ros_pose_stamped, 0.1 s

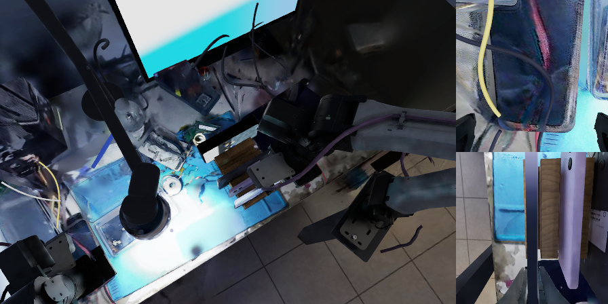R 215 -205 106, 6 23 -97, 95 -31 -2, 5. L 399 233 58, 19 -3 -98, -23 -97 -2, 89. Camera 184 12 762, 23 -26 -94, -75 -66 0
right_pose: {position: {x: 0.2148, y: -0.2049, z: 0.1057}, orientation: {x: -0.804, y: -0.583, z: -0.091, w: 0.077}}
right_gripper: {position: 0.0054}
left_pose: {position: {x: 0.3986, y: 0.2334, z: 0.0580}, orientation: {x: 0.989, y: -0.116, z: 0.095, w: 0.002}}
left_gripper: {position: 0.0893}

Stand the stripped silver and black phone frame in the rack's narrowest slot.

right_pose: {position: {x: 0.2185, y: -0.2029, z: 0.1057}, orientation: {x: -0.799, y: -0.588, z: -0.100, w: 0.078}}
right_gripper: {position: 0.0000}
left_gripper: {position: 0.0896}
